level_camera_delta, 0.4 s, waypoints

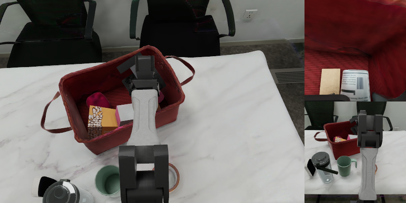R -15 710 429, -8 77 63, 84 -29 46, 72. Camera 765, -1 88 47, 100 1 0

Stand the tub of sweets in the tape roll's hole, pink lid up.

R512516497498502499499
